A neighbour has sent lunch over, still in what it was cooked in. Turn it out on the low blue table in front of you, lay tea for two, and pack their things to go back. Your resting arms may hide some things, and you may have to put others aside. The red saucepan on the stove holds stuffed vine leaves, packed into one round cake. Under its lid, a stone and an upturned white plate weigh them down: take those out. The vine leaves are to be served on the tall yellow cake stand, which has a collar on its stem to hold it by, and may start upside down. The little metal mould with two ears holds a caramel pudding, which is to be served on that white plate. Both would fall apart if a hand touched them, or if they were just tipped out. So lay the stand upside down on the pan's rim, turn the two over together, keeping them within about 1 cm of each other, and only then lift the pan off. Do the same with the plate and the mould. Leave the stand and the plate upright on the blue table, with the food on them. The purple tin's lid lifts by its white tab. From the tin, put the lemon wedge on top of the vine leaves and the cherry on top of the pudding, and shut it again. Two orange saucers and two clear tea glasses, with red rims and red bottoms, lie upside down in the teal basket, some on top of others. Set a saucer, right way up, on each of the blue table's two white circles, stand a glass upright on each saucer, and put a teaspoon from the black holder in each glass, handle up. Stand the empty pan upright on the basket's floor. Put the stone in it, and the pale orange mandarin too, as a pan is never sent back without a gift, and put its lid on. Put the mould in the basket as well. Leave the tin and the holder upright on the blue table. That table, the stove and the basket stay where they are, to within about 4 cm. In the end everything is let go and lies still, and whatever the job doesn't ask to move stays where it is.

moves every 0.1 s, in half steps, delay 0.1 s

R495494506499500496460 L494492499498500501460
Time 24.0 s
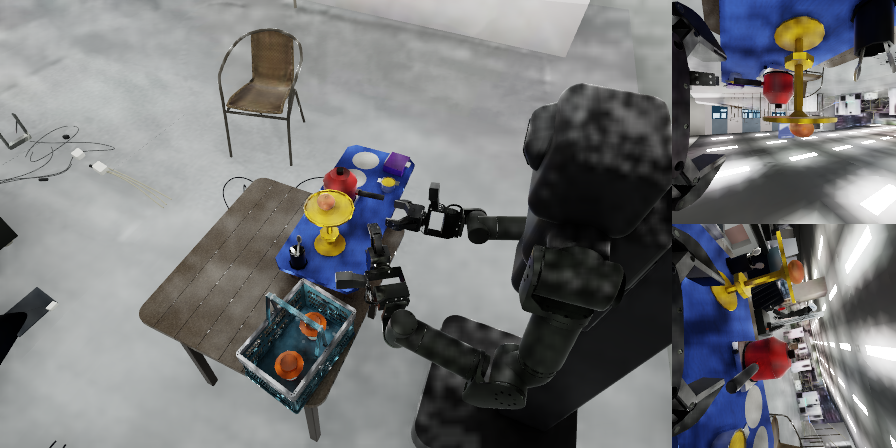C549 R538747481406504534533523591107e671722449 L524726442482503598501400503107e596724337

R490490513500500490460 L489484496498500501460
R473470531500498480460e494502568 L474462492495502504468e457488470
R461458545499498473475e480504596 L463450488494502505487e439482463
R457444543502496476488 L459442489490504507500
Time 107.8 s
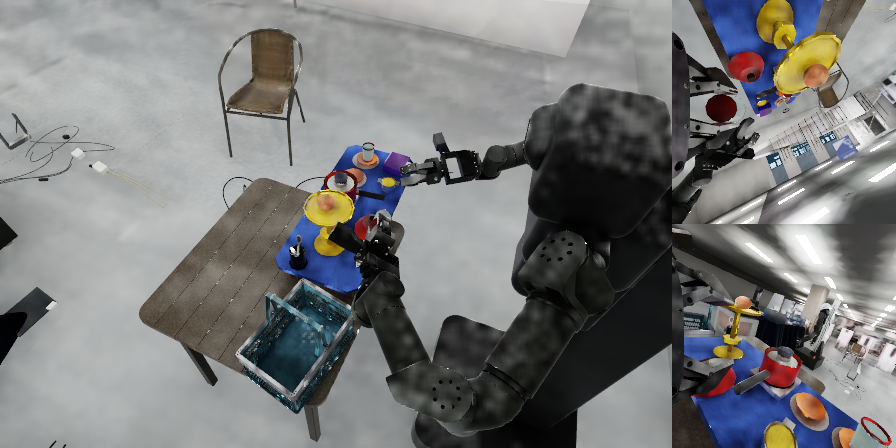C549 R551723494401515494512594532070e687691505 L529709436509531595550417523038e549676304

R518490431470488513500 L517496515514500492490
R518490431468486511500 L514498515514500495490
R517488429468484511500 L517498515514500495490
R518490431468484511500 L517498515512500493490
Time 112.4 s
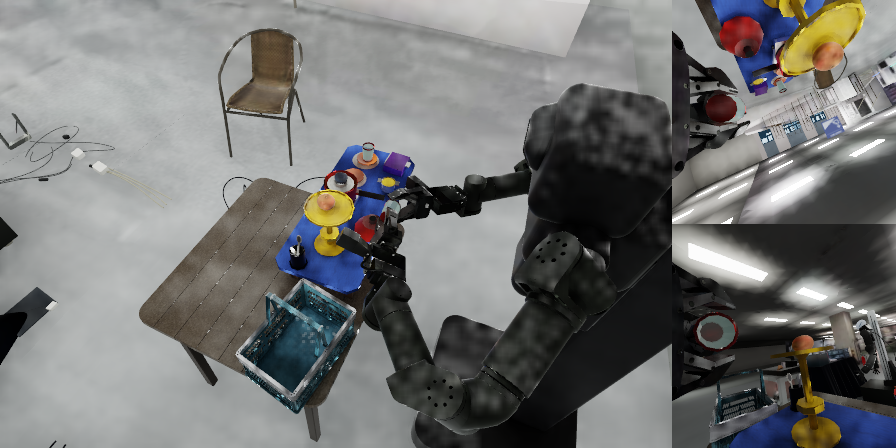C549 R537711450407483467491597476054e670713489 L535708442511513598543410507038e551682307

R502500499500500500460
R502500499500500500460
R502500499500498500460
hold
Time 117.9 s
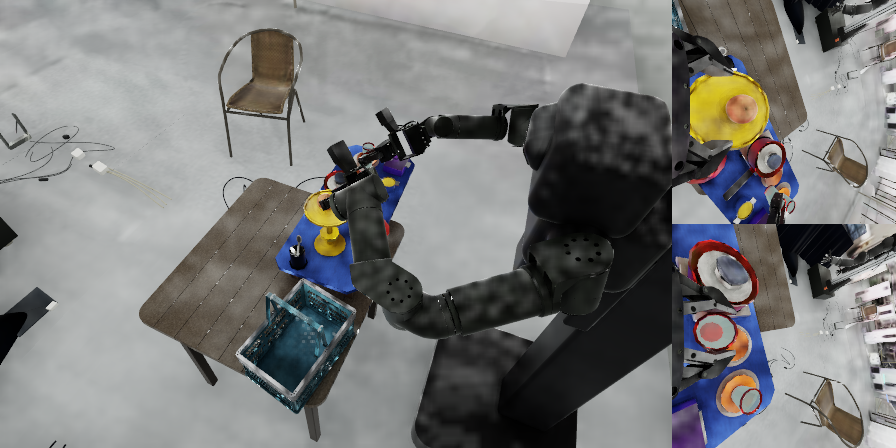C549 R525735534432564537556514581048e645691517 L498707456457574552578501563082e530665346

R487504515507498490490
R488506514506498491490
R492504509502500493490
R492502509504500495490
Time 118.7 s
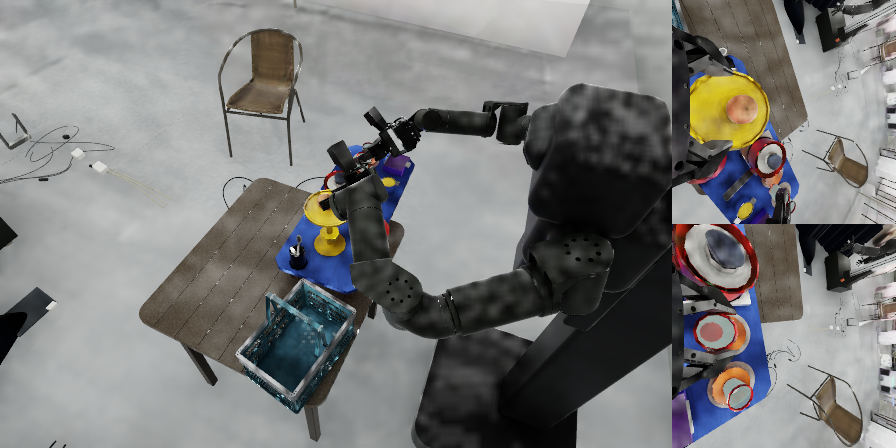C549 R522737538439569539556502583048e636689517 L498707456457574552578501563082e530665346

R494502505
R494498502
hold
hold
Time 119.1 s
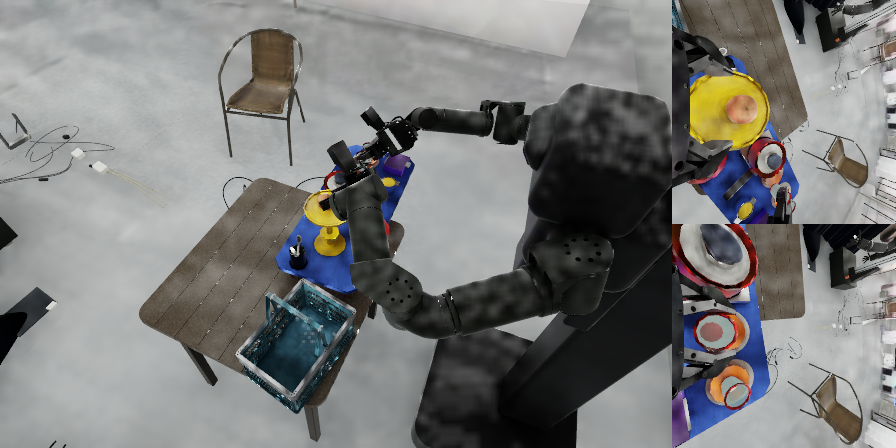C549 R521738539441570540556500583048e633689516 L498707456457574552578501563082e530665347

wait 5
R495500504 L498504504
R490502507 L496508508
R480510513 L489518516
R474518515500498503490 L486526521
R478524514 L487530520
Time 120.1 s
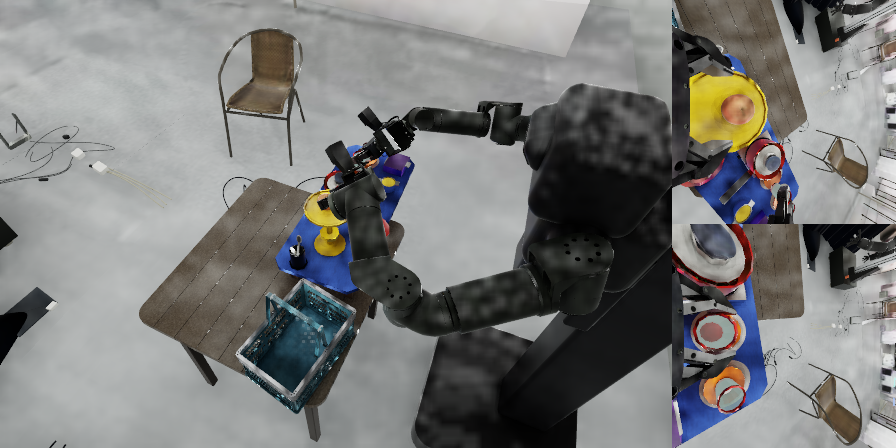C549 R518740541440570539555501583048e631689515 L495710459457574552578502563082e530666349

R486526511 L491528517
R489524506 L493522513
R491520504 L494518512
R494518505 L493518510
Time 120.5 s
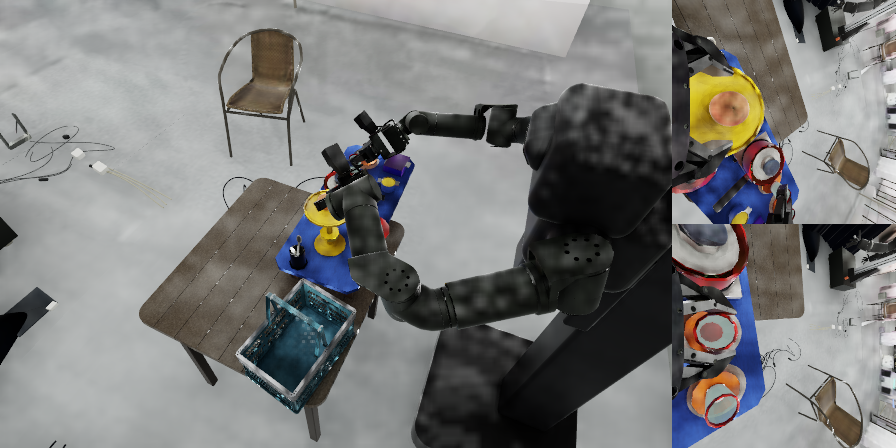C549 R515744543440569539555501583048e628690514 L493714462457574552578502563082e531667352

R497518502 L493518510
R499512498 L498512507
R499512498 L498510507
R500516500 L495512506
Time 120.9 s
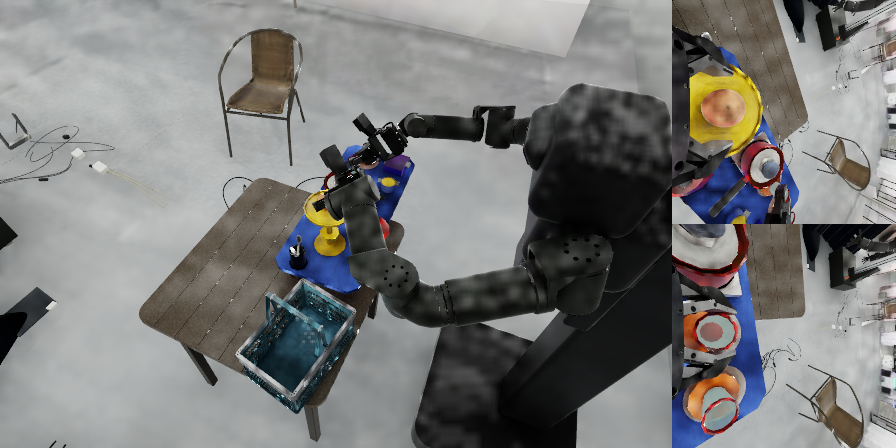C549 R515747544440569540555501583048e627690513 L492716463457574552578502563082e531668354

R502516499 L496514505
R502514499 L499510506
R502514499 L499508506
R502510499 L500506503500502500460
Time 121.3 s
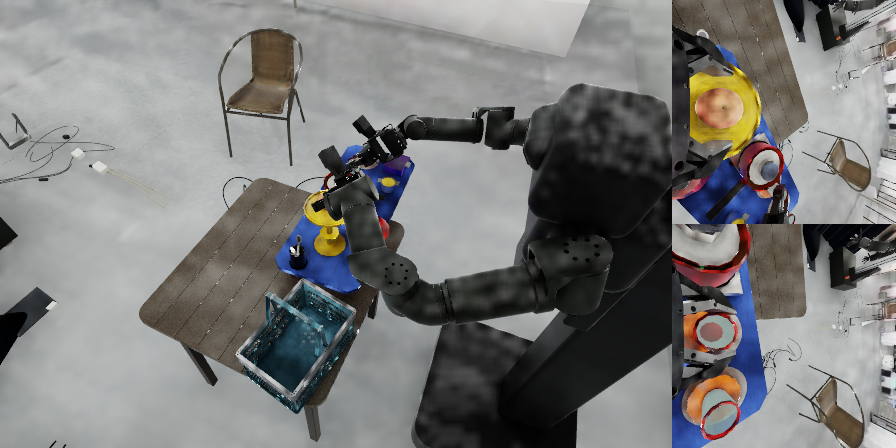C549 R514749544440569539555501583048e627691513 L491718464457574552578502563082e531668355

R502506499 L500504500500502500460
L500502500500500500460
L499502498500500500460
L499502498500500500460
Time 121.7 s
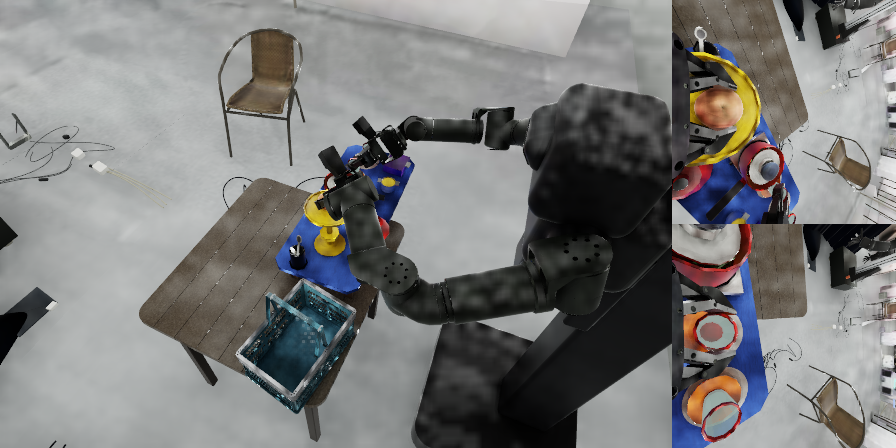C549 R515750544440569539555501583048e627691513 L491718465457574552578502562048e531668356

L499502498500500500460
L499502498500500500460
L499502498500500500460
hold
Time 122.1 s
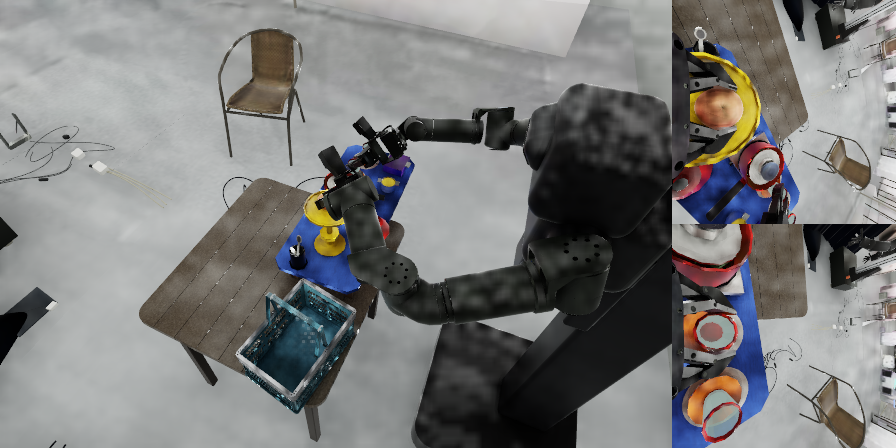C549 R515750544440569539555501583048e627691513 L491718465457574552578502562047e531668356

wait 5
R500500500500500500524 L502494499
R500500500500500500524 L502486499
R500500500500500500521 L500470497
R500500500500500500507 L500454497
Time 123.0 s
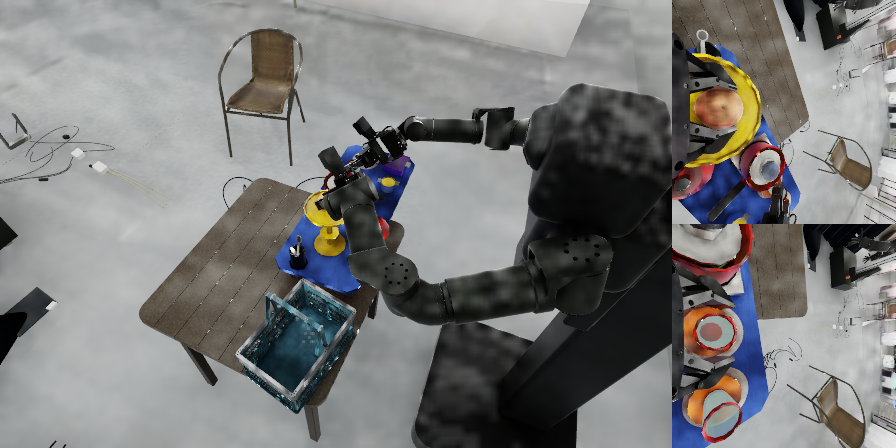C549 R515750544440569539555501583069e627691513 L492717464458575551578502562047e531667355

R503494498 L498448484
R508488494 L499454473
R520472490 L498474451
R529460488 L501486442
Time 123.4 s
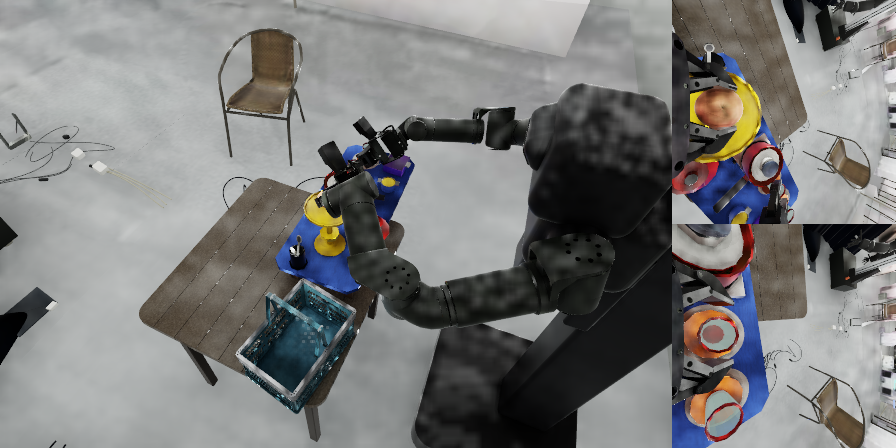C549 R516748542440569539555501583070e628691513 L492711459458574552578502562047e530665350

R526452478500500500506 L501498432
R521452469500500500506 L502502430
R507458457499490498500 L502506430
R495466451499482496500 L503510432
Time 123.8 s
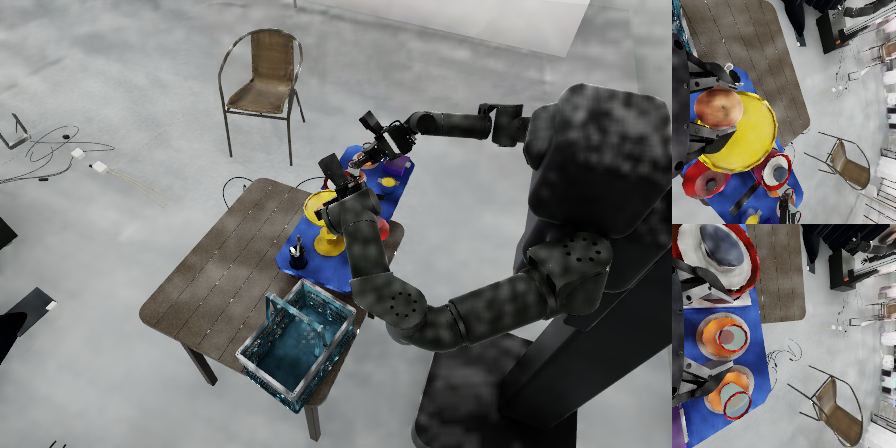C549 R520739535439570537553501585076e633690516 L492711444458574552578502562047e532666336

R484468449500480497500 L504520439e518518441
R479470446499482498500 L506528445e520522447
R479476446499484498500 L509544456
R479478453499486498500 L505552464
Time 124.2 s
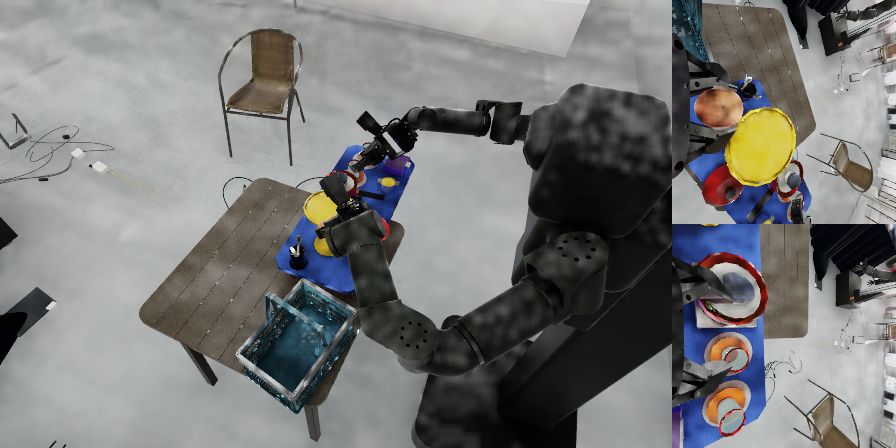C549 R517734524437572529542501591076e630688516 L493717433457574552578502562047e535669326

R484482462499488498500 L500560477
R486484468500490500500 L497564487
R489486473500492500500 L493566500
R489488476499492498500 L486568508
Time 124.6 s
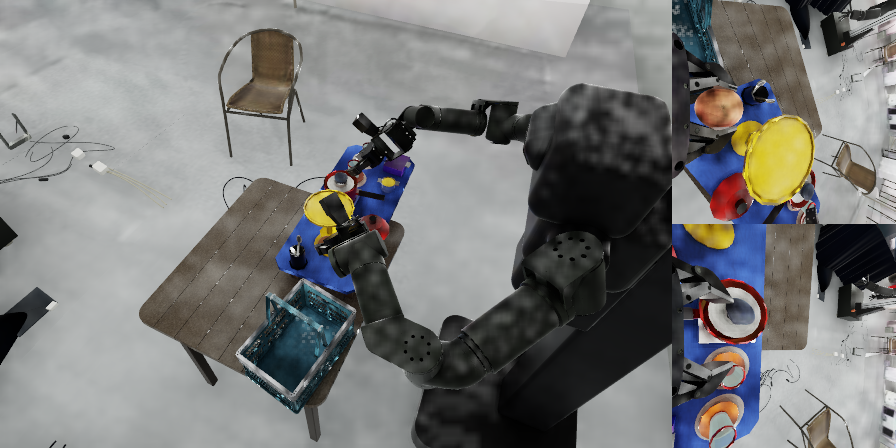C549 R514732519436572525536500593076e628687515 L492728430457574552578502562047e537673323

R490490480499494498500 L487568515
R491490482500494500500 L486568518
R494492482500494500500 L488564517
R494490482500494500500 L489562516
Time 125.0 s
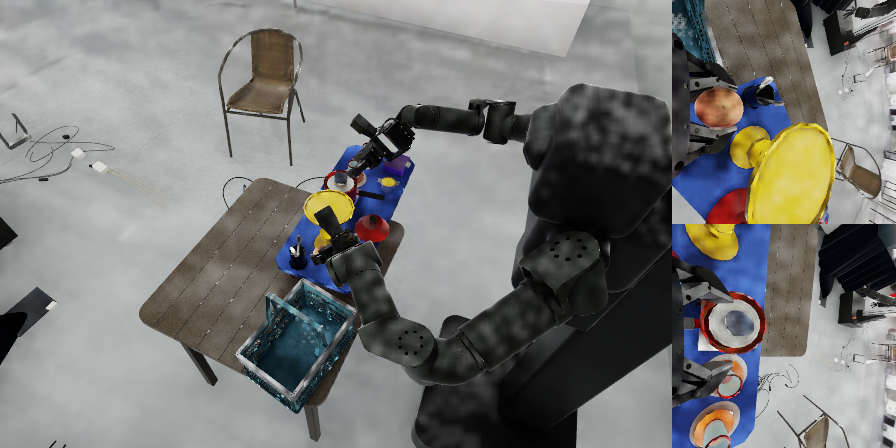C549 R513730514435573521532501595076e625687515 L488743432457574552578502562047e538678327

R492490483499494498500 L491552514
R491490482 L494546512
R496494491 L497536510e508526517
R499498496 L499532508e508524514
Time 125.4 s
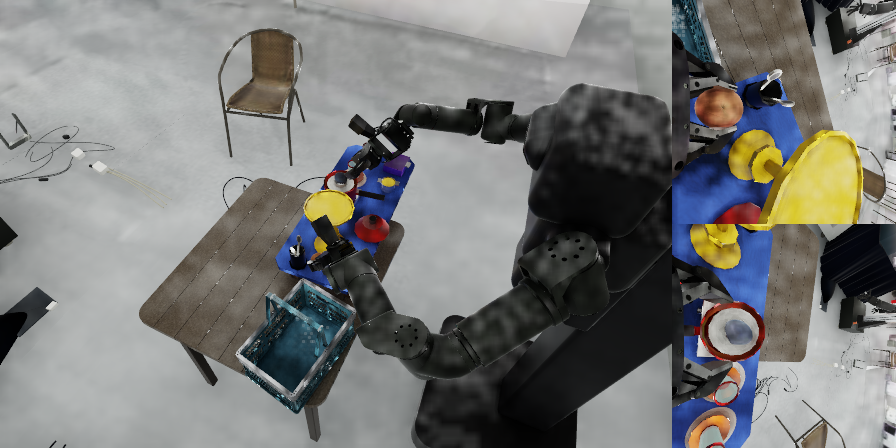C549 R511729511435573519529501596076e624686514 L486752433457574552578502562047e539682331

L499524508
L499518508
L500516507
L502516506
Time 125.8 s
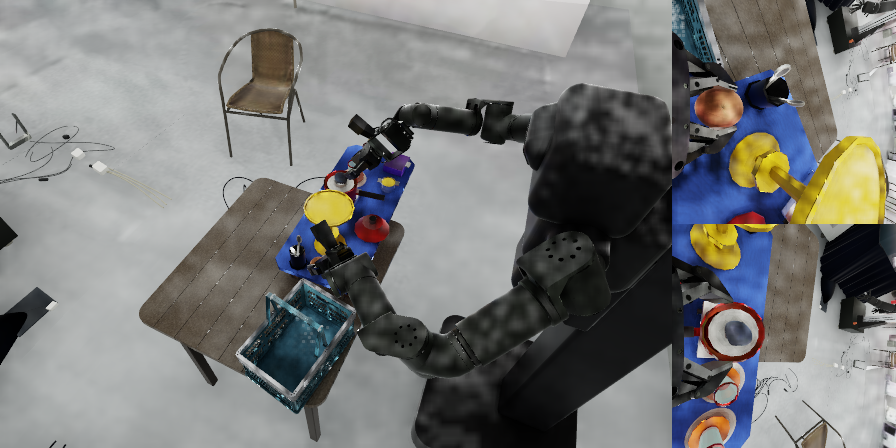C549 R511729511435573519529501596076e623686514 L485757434457574552578502562047e540685332

L501510504
L501508504
L502510506
L502510506
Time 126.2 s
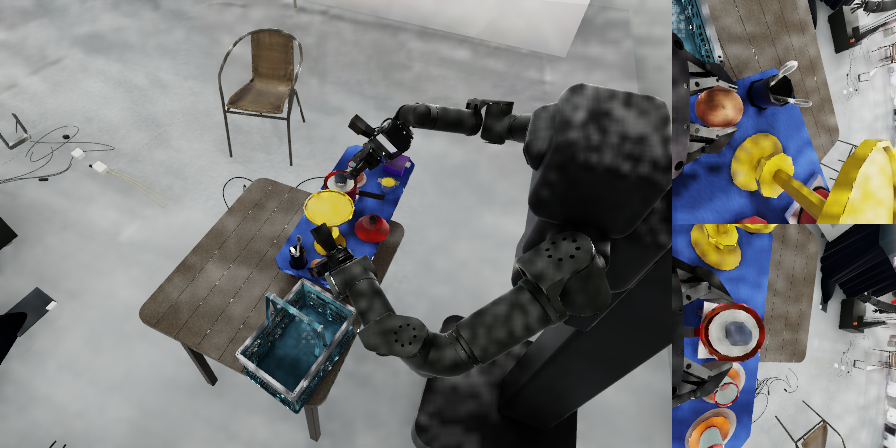C549 R511729511435574519529501596076e623686514 L485760434457574552578502562047e540686333

L502510506
L502508506
L502504506
L502500506
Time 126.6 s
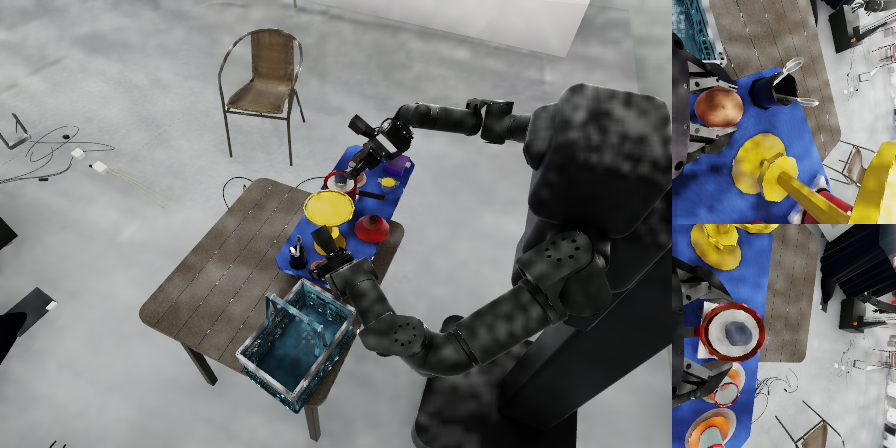C549 R511728511435574519529501596076e623686514 L485762434457574551578502562047e540687334

L502498506
L501498504
L501498504
L501498504
L501498504
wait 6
R495506504 L500500500500500500524
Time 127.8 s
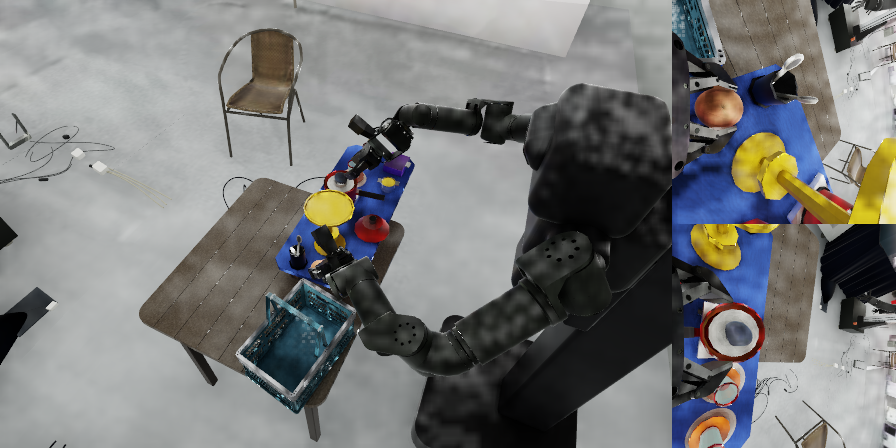C549 R511728511435574519529501596076e623686514 L486762434457574552578502562047e540687334

R490514507 L500500500500500500524
R483522508 L500500500500500500521
R480526503 L500500500500500500506
R480524503 L500494497
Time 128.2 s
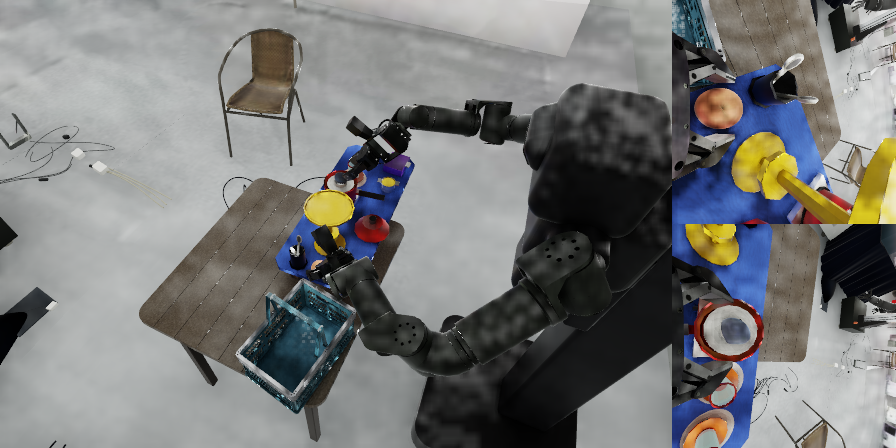C549 R509732513435574519529501596076e622687513 L486762434457574552578502562069e540687334

R482520503 L504488495
R485516504 L509474486
R486516501 L511464479
R486514501 L514452472
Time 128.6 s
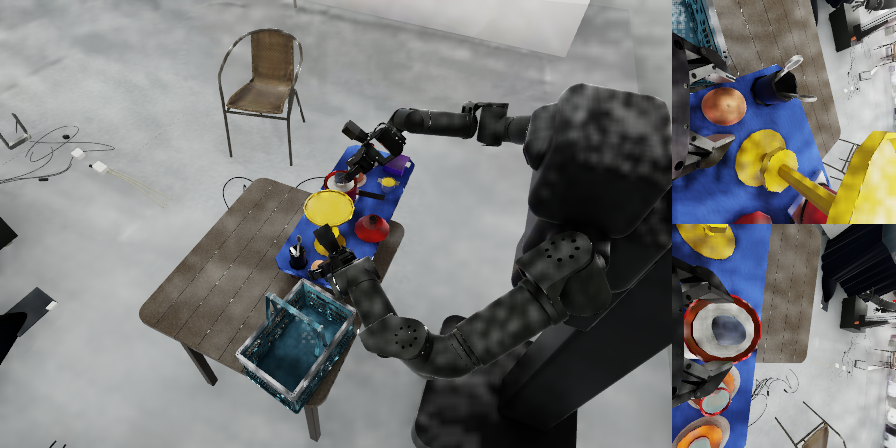C549 R506735514435574519529501596076e620687512 L488759433458574552579501562069e541686331

R486514501 L519446468
R486512501 L520446470501506514513
R487514500 L519450473501512524513
R489510498 L519468478501512524510
